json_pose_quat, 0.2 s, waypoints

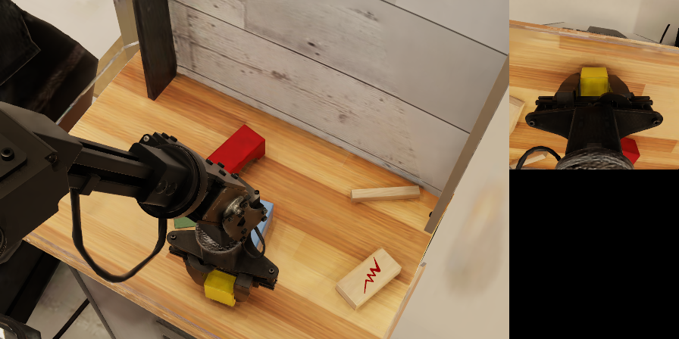R 217 -52 33, 1 0 -100, -13 99 0, 29. Camera 17 -193 645, 44 24 -86, 48 -88 0
{"arm": {"position": [0.217, -0.052, 0.033], "rotation": [0.003, -0.065, 0.998, -0.002], "gripper": 0.029}}

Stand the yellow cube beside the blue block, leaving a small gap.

{"arm": {"position": [0.222, -0.054, 0.028], "rotation": [0.009, -0.069, 0.998, -0.003], "gripper": 0.022}}
